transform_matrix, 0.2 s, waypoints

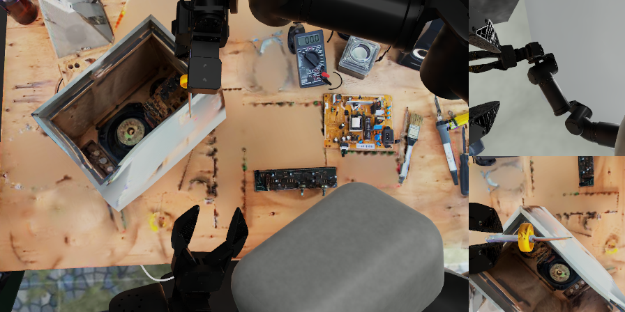R 507 10 271, 4 17 -99, 36 92 17, 12. L 234 62 294, 62 -53 58, -33 -84 -42, 70. Camera 154 64 1204, 17 -6 -98, -35 -94 0
right matrix: -0.932 0.359 0.040 0.507 0.361 0.918 0.167 0.010 0.023 0.170 -0.985 0.271; gripper: 0.012
left matrix: -0.715 -0.328 0.617 0.234 -0.071 -0.844 -0.532 0.062 0.695 -0.424 0.580 0.294; gripper: 0.070

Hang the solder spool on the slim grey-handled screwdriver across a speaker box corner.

right matrix: -0.926 0.372 0.062 0.522 0.377 0.913 0.156 0.012 0.001 0.168 -0.986 0.266; gripper: 0.000
left matrix: -0.719 -0.325 0.614 0.234 -0.074 -0.843 -0.533 0.062 0.691 -0.429 0.582 0.293
